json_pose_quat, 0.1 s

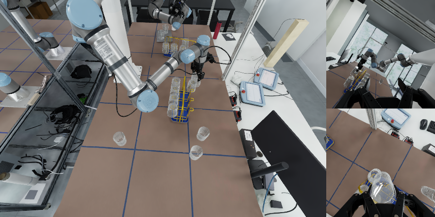R 631 -301 265, 9 7 -99, 46 -89 -2, 72. L 456 174 520, -7 -100 3, -86 7 50, 88. Camera 403 -1122 1004, -2 57 -82, 100 5 1
{"right": {"position": [0.631, -0.301, 0.265], "rotation": [0.023, -0.970, -0.236, -0.052], "gripper": 0.072}, "left": {"position": [0.456, 0.174, 0.520], "rotation": [0.633, 0.590, -0.369, 0.338], "gripper": 0.088}}

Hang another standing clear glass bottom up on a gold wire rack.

{"right": {"position": [0.618, -0.344, 0.258], "rotation": [-0.001, -0.990, -0.144, -0.002], "gripper": 0.040}}
